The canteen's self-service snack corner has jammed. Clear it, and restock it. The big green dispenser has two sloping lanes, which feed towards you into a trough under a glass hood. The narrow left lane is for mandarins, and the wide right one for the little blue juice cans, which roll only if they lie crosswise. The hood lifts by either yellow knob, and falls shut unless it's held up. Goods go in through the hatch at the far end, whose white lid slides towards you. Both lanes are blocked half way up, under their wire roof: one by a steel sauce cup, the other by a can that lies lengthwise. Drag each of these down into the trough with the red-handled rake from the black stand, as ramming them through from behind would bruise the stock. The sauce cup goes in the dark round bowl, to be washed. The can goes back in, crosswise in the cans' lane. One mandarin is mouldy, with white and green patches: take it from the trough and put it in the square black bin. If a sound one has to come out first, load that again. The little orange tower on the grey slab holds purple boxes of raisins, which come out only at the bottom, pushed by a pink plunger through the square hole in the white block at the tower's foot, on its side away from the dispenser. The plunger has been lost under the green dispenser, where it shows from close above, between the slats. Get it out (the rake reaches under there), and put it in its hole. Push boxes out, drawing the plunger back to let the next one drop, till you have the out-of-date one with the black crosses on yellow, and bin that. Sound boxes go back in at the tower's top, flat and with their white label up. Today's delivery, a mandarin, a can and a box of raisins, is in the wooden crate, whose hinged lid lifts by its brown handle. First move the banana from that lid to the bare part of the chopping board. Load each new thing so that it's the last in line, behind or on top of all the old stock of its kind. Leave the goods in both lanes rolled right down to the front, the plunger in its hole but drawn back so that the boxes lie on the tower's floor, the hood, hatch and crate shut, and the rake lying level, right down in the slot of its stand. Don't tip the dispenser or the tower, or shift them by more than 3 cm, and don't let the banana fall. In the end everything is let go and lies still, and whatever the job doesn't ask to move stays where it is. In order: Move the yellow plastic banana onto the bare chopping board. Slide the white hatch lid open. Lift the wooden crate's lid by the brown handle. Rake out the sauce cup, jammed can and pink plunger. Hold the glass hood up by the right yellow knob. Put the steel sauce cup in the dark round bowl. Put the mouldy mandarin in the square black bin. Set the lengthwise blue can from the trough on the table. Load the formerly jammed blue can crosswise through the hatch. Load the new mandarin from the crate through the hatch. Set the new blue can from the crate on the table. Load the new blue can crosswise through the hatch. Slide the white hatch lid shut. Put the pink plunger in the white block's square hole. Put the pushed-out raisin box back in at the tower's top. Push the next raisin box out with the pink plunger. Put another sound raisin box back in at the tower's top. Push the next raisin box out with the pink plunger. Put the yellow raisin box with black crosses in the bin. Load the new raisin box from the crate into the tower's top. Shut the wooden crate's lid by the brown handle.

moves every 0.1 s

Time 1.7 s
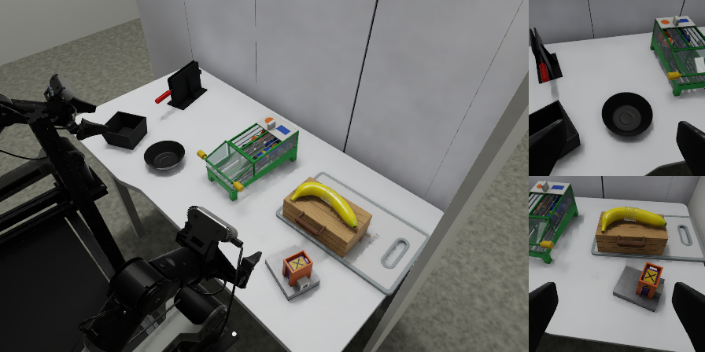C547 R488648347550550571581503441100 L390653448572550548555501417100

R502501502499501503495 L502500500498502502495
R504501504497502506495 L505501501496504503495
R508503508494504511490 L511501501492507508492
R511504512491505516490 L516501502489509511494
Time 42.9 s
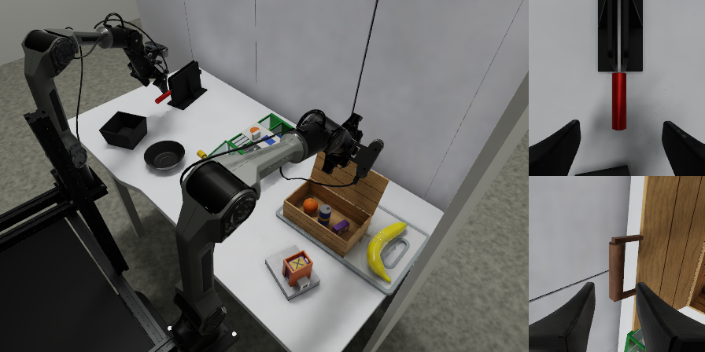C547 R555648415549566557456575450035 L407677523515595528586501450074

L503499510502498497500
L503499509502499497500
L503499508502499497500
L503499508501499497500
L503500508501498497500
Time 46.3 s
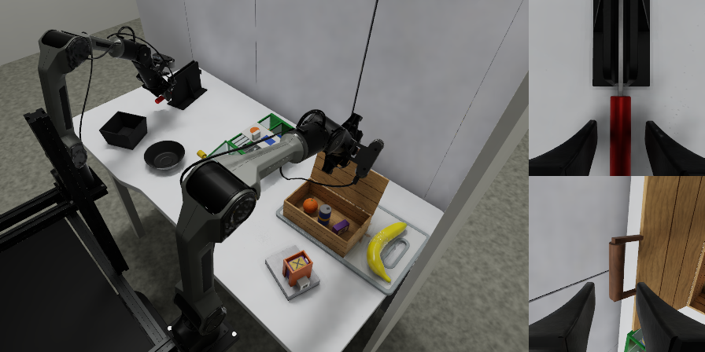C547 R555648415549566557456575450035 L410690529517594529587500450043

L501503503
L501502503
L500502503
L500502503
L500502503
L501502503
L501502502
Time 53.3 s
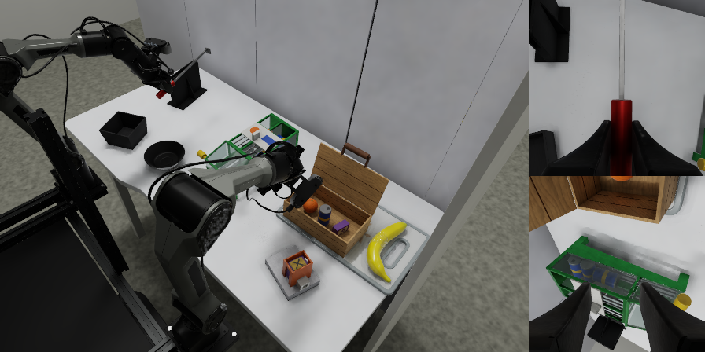C547 R511668412503577563434549444041 L427655486537585537583488446018

R453519499499493516500 L507484460503505491490
R466513499499495511500 L505489474502503494490
R466513498499495511500 L505490473502504493490
R463515498498495512500 L504490468501505492490
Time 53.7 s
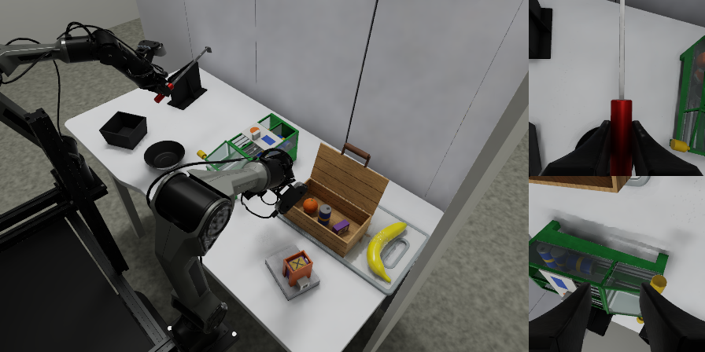C547 R501672412492577563431541441041 L429651475545582536580481443018

R457518498498494514500 L504489461501507490490
R462515498498495513500 L504488458500508489490
R469513498498495511500 L503490458500508489490
R475512498498496510500 L503490457499509489490
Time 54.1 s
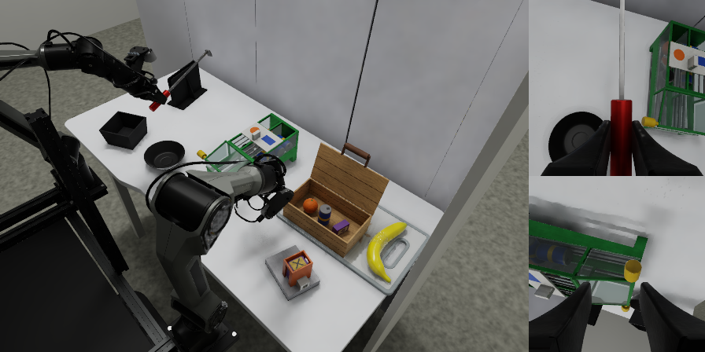C547 R491675411482576563429534438041 L430647461557576531572472437018

R482510498498497507500 L502494457498509490490
R486508498498497505500 L501496457497510491490
R490506499498498504500 L500498457496511492490
R492505499498498504500 L499503457496511494490
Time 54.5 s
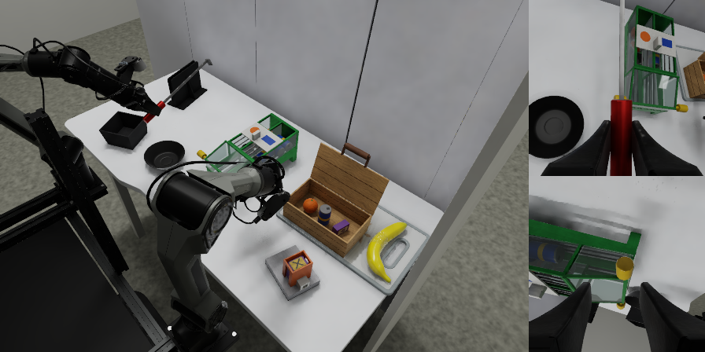C547 R489676411480575563429532438041 L429647448565573522564464432018

R492505499497498504500 L498507457495511495490
R492505499497498503500 L497510458495511496490
R492505499498498503500 L495514460496511499490
R493505499498498503500 L495517461497511501490
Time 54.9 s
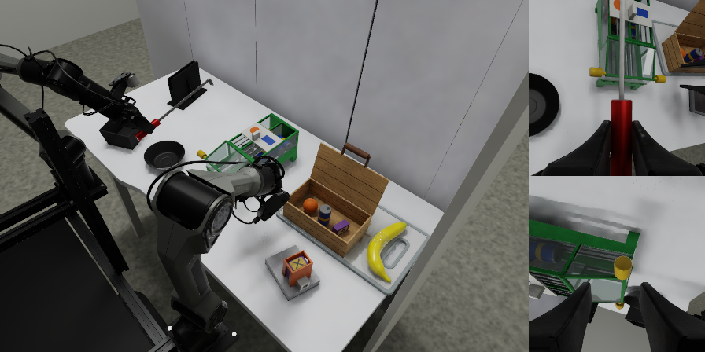C547 R489677411479575562429532437042 L428650434569572509554457428018

R494505499498498503500 L495520462498511502490
R494505499498498503500 L494525464500510504490
R494505499498498503500 L494529467501510506490
R494504499498498503500 L494531468502509507490
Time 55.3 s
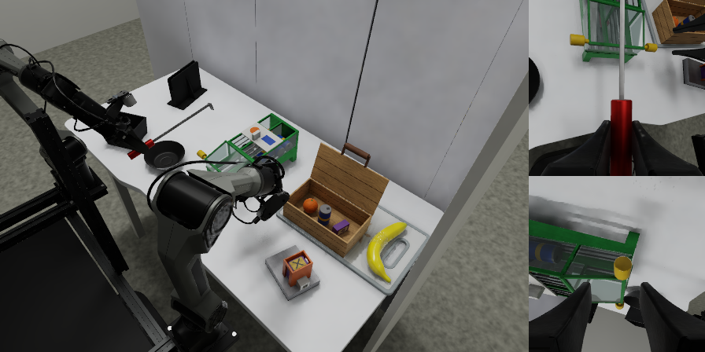C547 R489677411479576562429531437042 L425658421565576498548457423018

R494504499498498503500 L497522478503507505490
R495503499 L497524479505506506490
R496502500 L496529479507506507490
R496502500 L494535476508507509490
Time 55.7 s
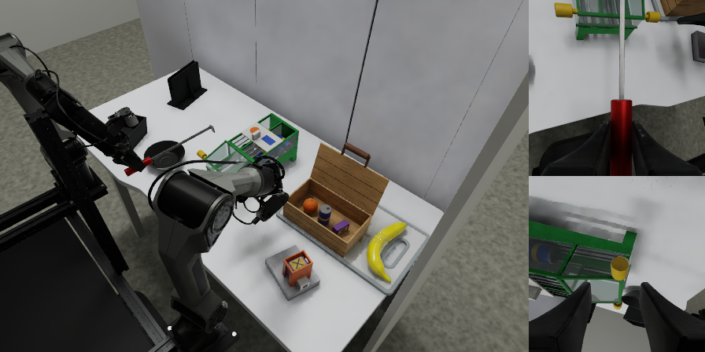C547 R488677411478576561429530437042 L423666413559581497546464419018

R496502500 L493539477510507510490
R496502500 L493540477512506510490
R496502500 L493538480512506509490
R497502500 L494535485512505508490
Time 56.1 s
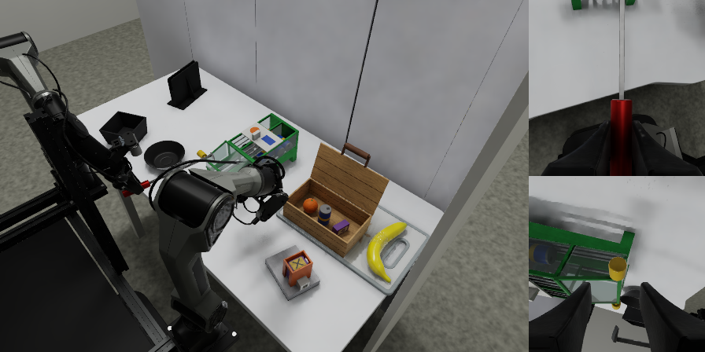C547 R488678411477576561429529436042 L420679406548588504545480413018

R498501500 L495530489511504507490
L496525491510503506490
L498520493508503504490
L500515493506503503490
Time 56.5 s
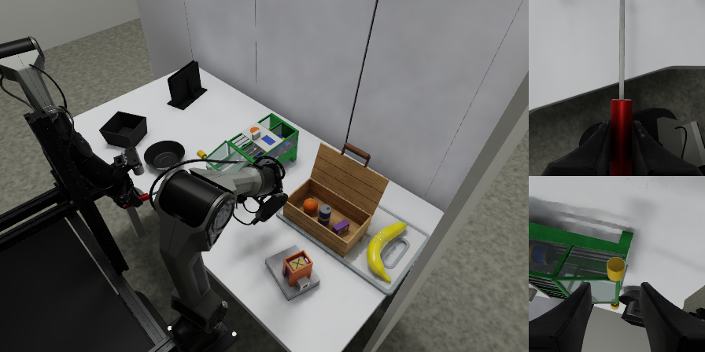C547 R487678411476576560429529436042 L418687404541591511544491411018

L501510495505503501490
L501509495504502501490
L500508496505502501490
L500509496505502501490
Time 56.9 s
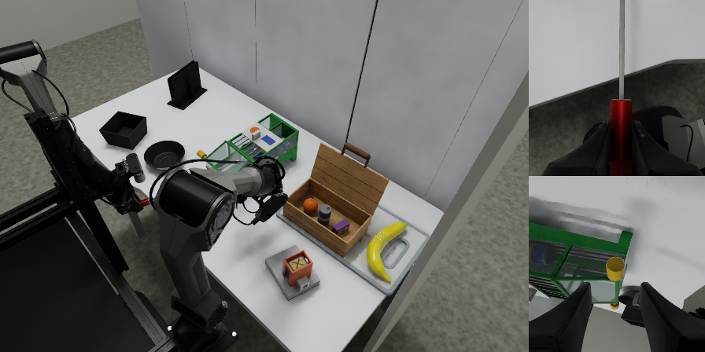C547 R487678411476576560429529436042 L418690402539591514543495410018

L500509497505502501490
L500509498505502501490
L501506498504502500490
L501503499503502500490
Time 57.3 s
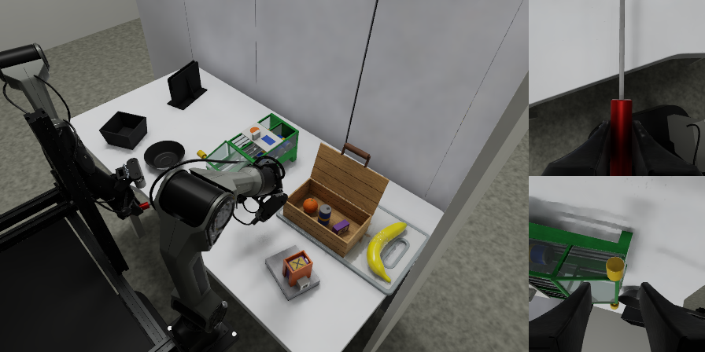C547 R487678411476576560429529436042 L418692401538591516543498410018

L502501499
hold
hold
hold
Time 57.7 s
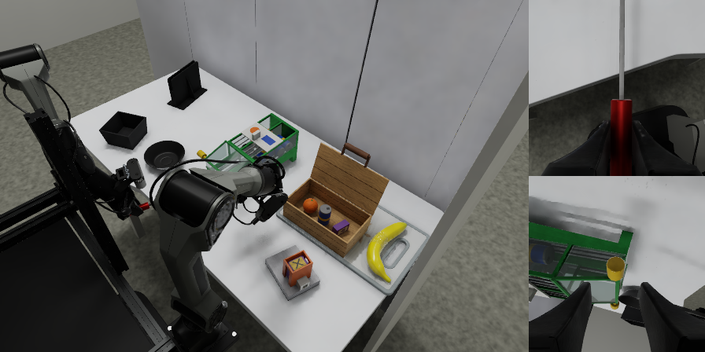C547 R487678411476576560429529436042 L418692401538591516543498410018

hold
hold
hold
hold
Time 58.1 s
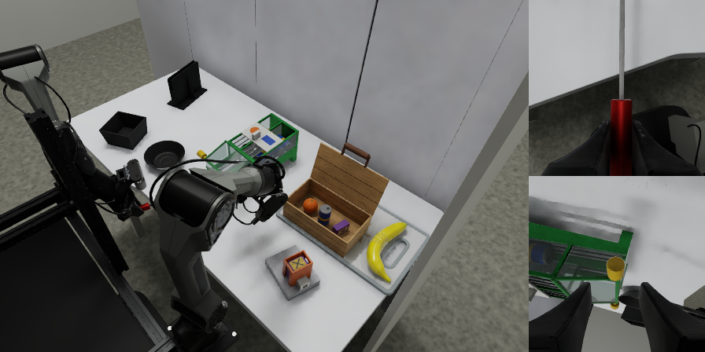C547 R487678411476576560429529436042 L418692401538591517542499409018

hold
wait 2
R499503503
R497507507
R495514513
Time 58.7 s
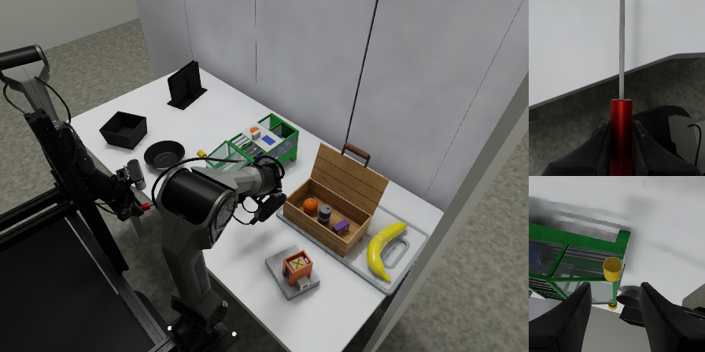C547 R486679412474576559429527435042 L418692401538591517542499409018

R495519517
R497521519
R498520518
R500515514
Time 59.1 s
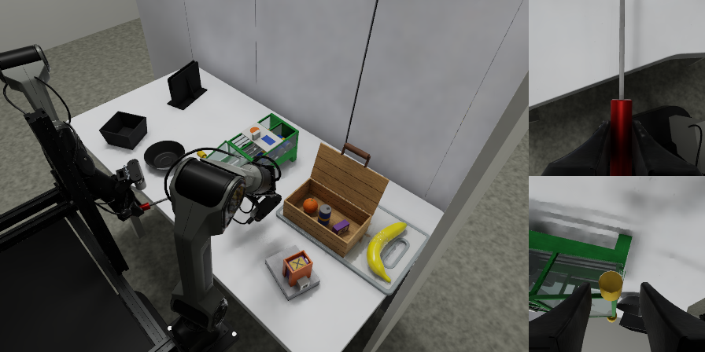C547 R483686417474576559429527435042 L418692401538591517542499409018

R500510511
R502505506
R503502504
R504501502501500498495
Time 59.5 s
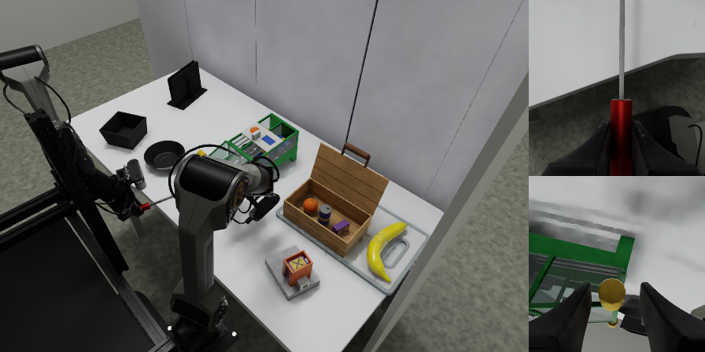C547 R483688419474576560429527435041 L418692401538591517542499409018

R503501501501500498495
R503500501501501498495
R503500501500501499495
R503501500500501499495
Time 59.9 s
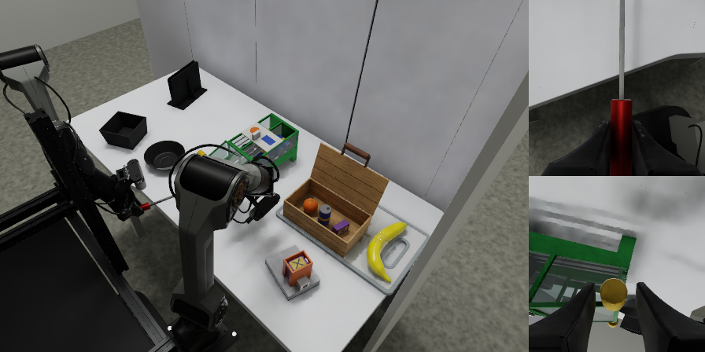C547 R483688419474576560429528435033 L418692401538591517542499409018

R503501500500501499495
R503501500500501499495
R503501500500501499495
R503501500500501499495
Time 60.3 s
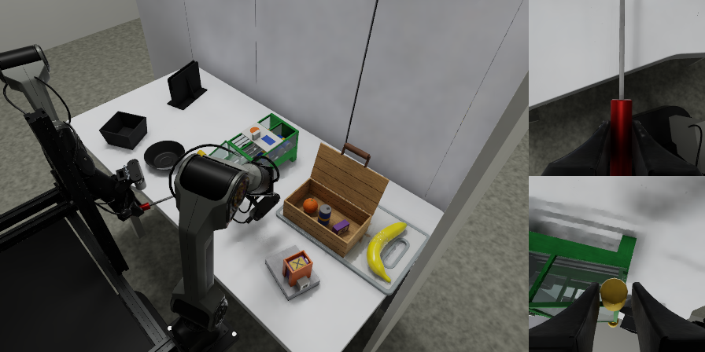C547 R483688419474576560429528435027 L418692401538591517542499409018

R503501500500501499495
R503501500500501499495
R503501500500501499495
R502501499500501499495
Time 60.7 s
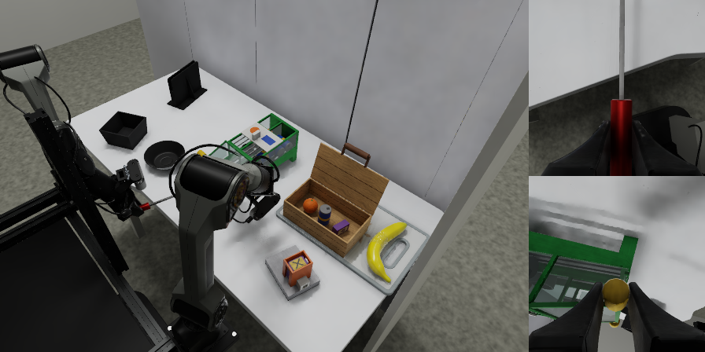C547 R483688420475576560429528435021 L418692401538591517542499409018

R501501499500500499495
R502501499500500499495
R501501499500500499495
R501496498500500499508
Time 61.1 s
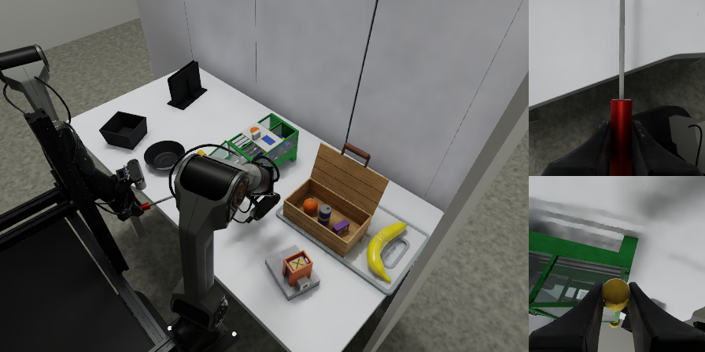C547 R483688420475576560429528435021 L418692401538591517542499409018

R500491498
R500480497
R500469497
R503462500
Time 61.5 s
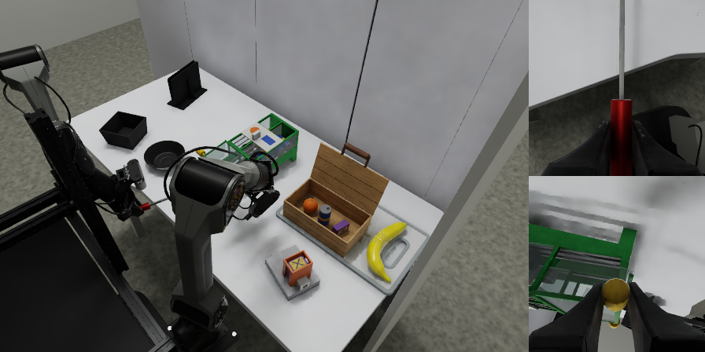C547 R483684419475577559429527435021 L418692401538591517542499409018

R506458503
R511458508
R516457512503500498500
R521459517504500497500
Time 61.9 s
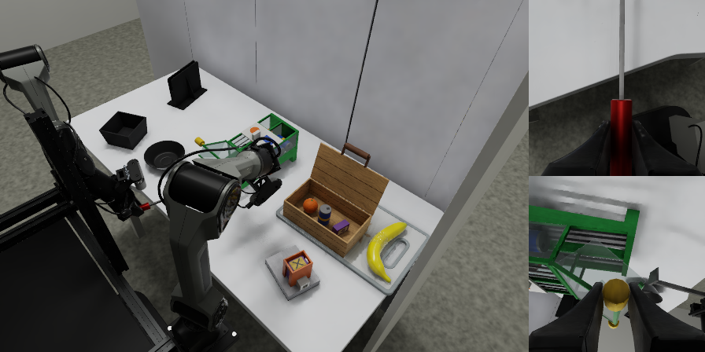C547 R484674420472578556429522433021 L418692401538591517542499409018

R524460521505500496500
R525467522505501495500
R524476521504501495500
R520486517503502496500
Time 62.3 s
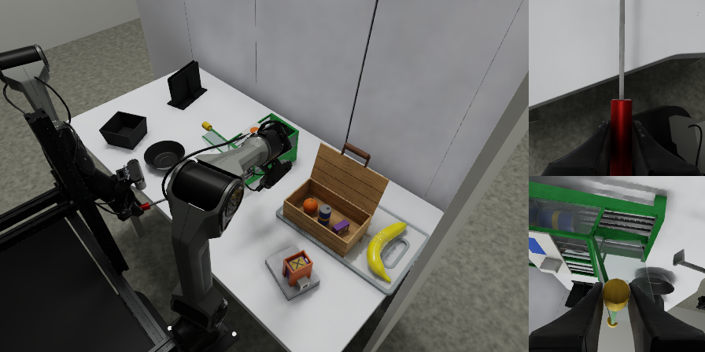C547 R490665425473576559430526434021 L418692401538591517542499409018

R517491513502502498500
R514494510
R510497507
R509498506
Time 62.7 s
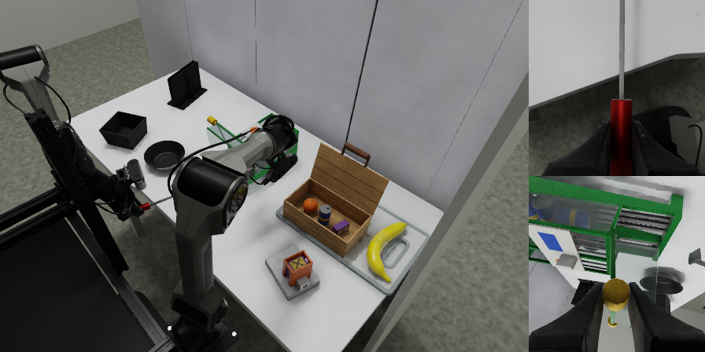C547 R493663428474576560430528434021 L418692401538591517542500409018

R509498506
R510498506
R509499505
R507500503
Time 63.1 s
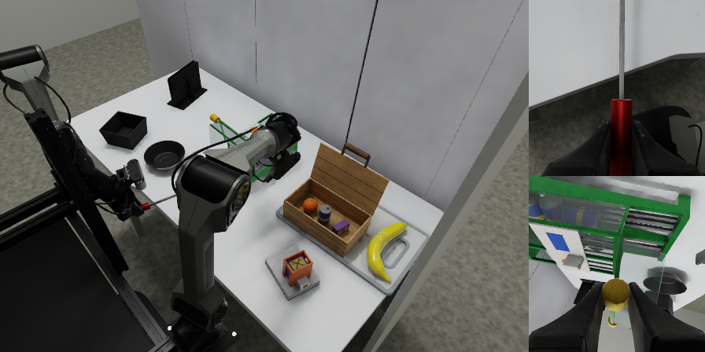C547 R495662430474576560430528434021 L418692401538591517542500409018

R505500502
R504500501
R503500500
R503501500
R503501500
R503500500
R503501500
R503501500
R503500500
R503500500
R503501500
R503501500
R502500500
hold
R501500500
R500500500500500500500
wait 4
L506500503
L512500505500498500490
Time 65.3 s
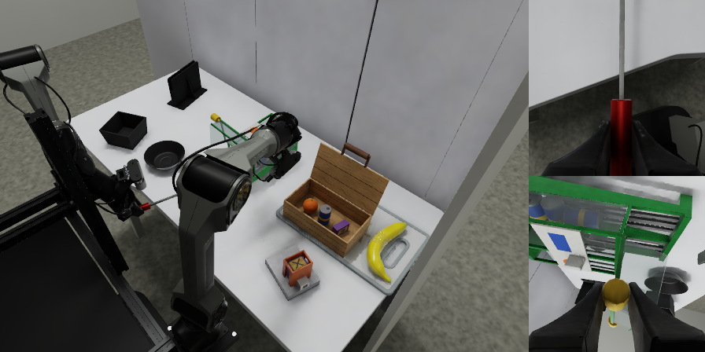C547 R495662430475576560430528435021 L419692401538591517542500409018

L525500508500494500490
L536501509499491499490
L529501506499493499490
L532500501499490499490
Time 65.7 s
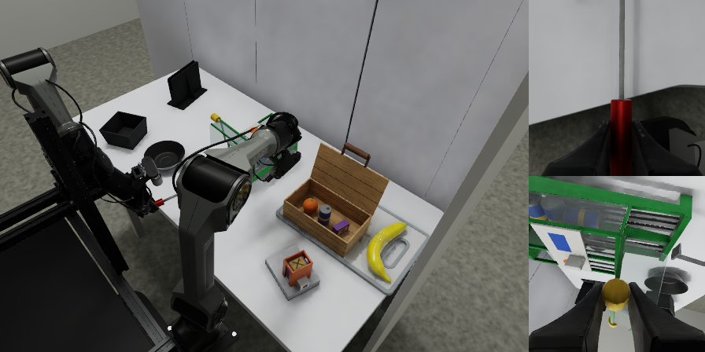C547 R495662430475576560430528435021 L428692404536591522550501413018

L536499496498487499490
L530499496498489499490
L530499503499488500490
L532500507499487501490
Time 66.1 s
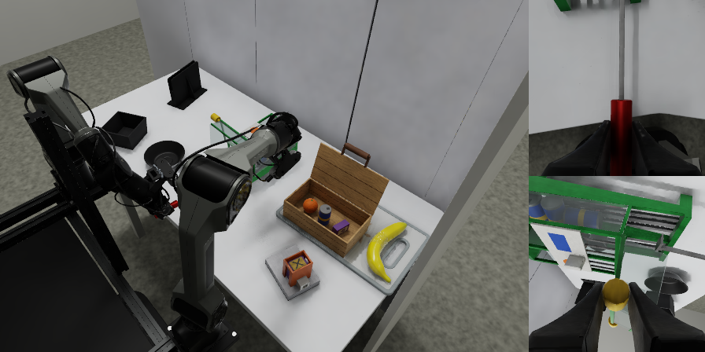C547 R495662430475576560430528435021 L439692403535590525559499420018

L535498514499489501490
L534497520499492501490
L530497523500495501490
L527497523500497501490
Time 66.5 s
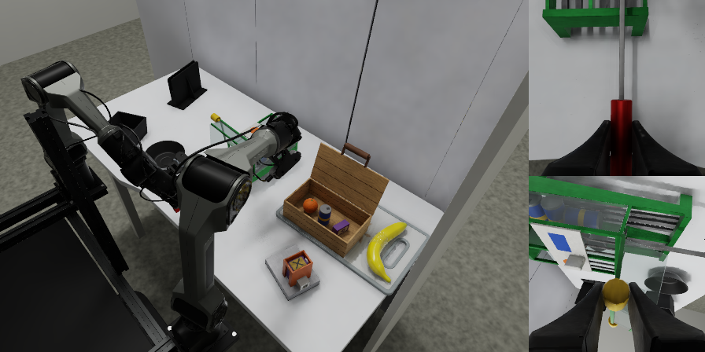C547 R495662430475576560430528435021 L450691408533590528566499425018

L525496523
L524496524
L526497525499499499490
L529498526500499498490
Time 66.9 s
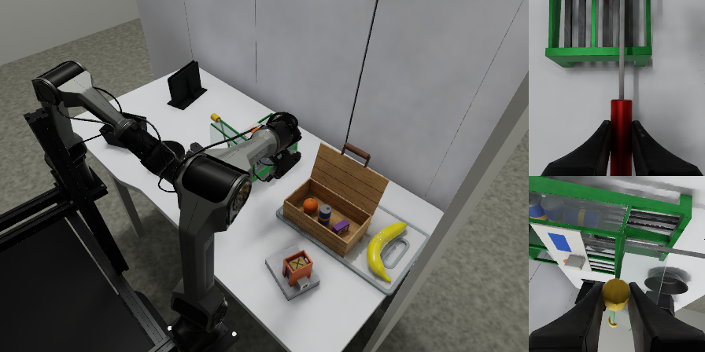C547 R495662430475576560430528435021 L458690416531590529567501426018

L531498526
L532497526500500497490
L527497521500501497490
L521498515500501497490
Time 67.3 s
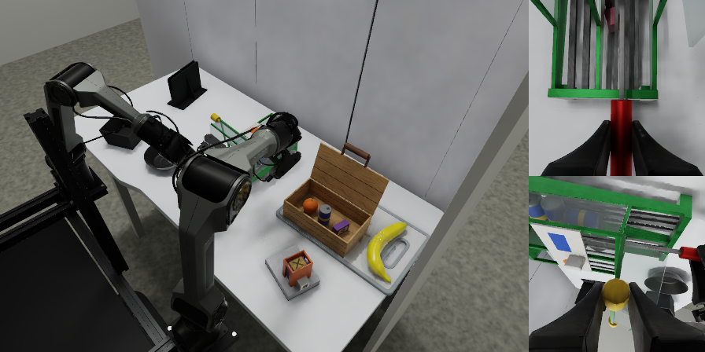C547 R495662430475576560430528435021 L466690425531590531568502427018

L514498508499501497490
L509498503499501497490
L506502500498501497490
L505505499498501497490
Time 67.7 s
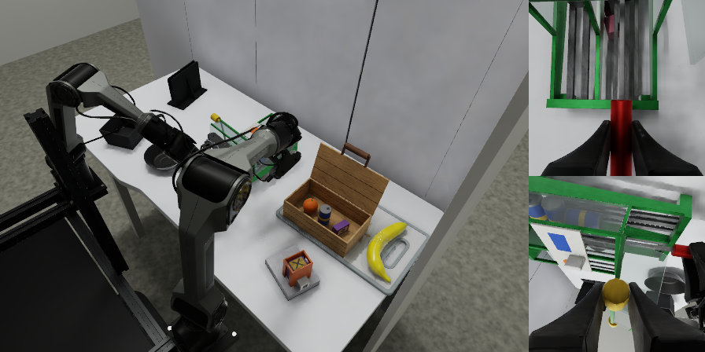C547 R495662430475576560430528435021 L468691426532590531567502426018

L503508498498501498490
L500510497
L494508494
L490506489
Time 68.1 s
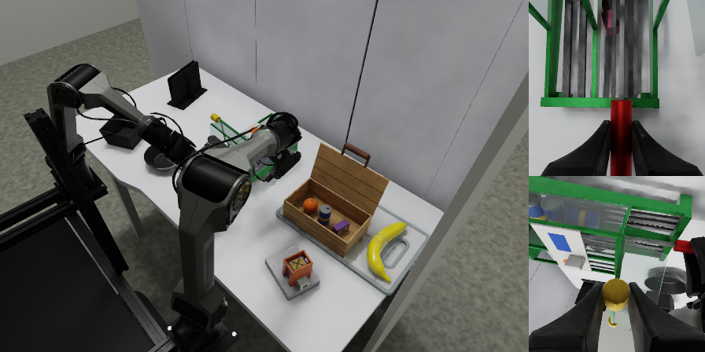C547 R495662430475576560430528435021 L467693425532590531567502426018

L483504482
L479501477498500499490
L475500474497500499490
L474499474497500499490
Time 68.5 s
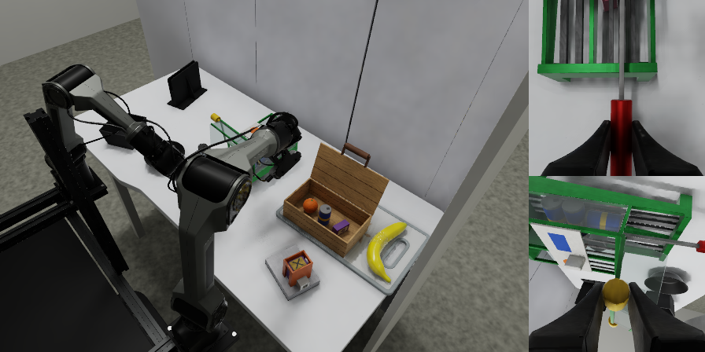C547 R495662430475576560430528435021 L461694418532590531566502425018

L473499474497499499490
L473498475497499499490
L473498477497498500490
L474498480497498500490
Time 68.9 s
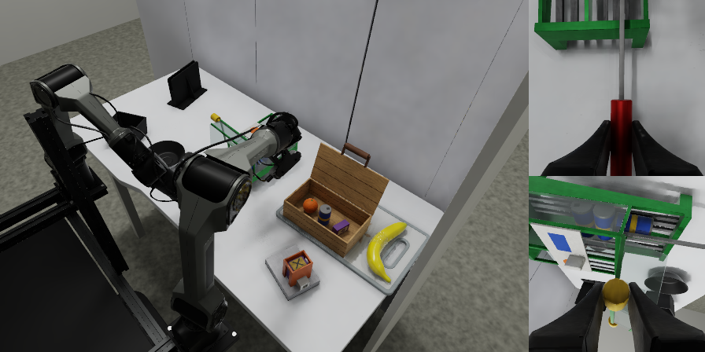C547 R495662430475576560430528435021 L453694410533590529565501424018

L479499485498498501490
L481499488498498501490
L484499490
L486499492
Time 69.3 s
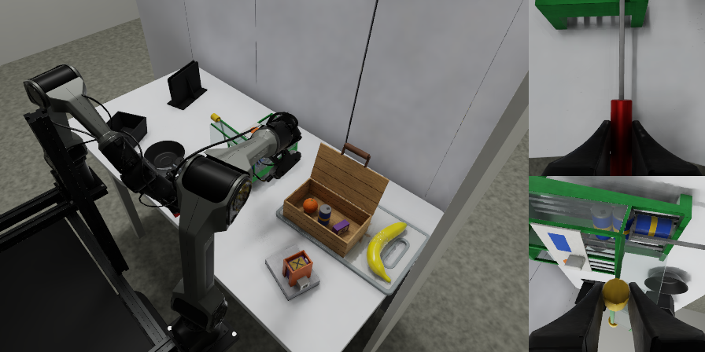C547 R495662430475576560430528435021 L448694405532590528565501424018

L490495496
L492490499
L494487500
L494485500
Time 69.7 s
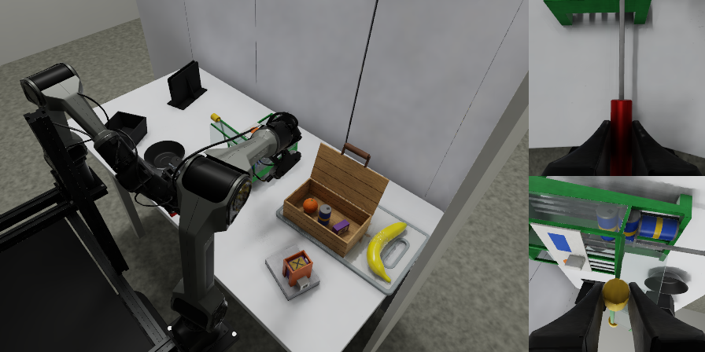C547 R495662430475576560430528435021 L446692405531590529567501425018

L496489499
L498492498
L499495498
L500495498
